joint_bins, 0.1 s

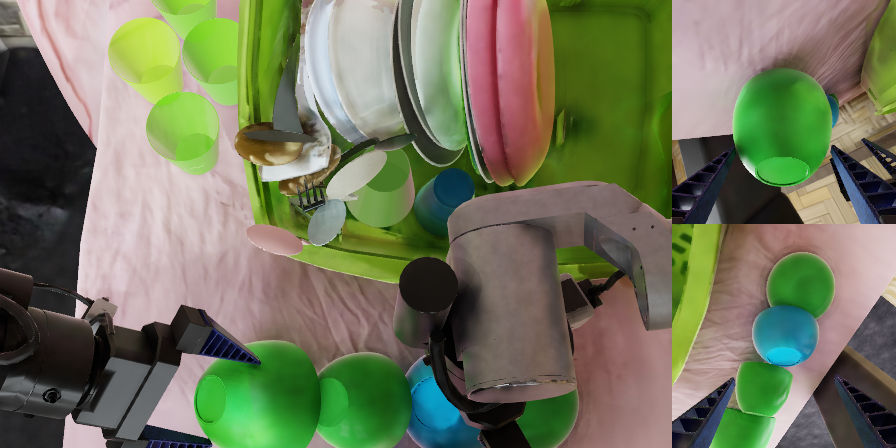R joints -92 -57 82 -129 -93 77 67, 209 -105 151, -11 -7 -99, -89 -44 13, 102. L joints -7 62 -25 -114 106 65 29, 199 114 94, -13 -76 -63, 74 -50 45, 103. Camera 179 6 974, 22 0 -98, -1 -100 0

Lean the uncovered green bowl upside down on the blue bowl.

128 128 128 128 128 128 128 255 130 133 133 127 134 130 130 255
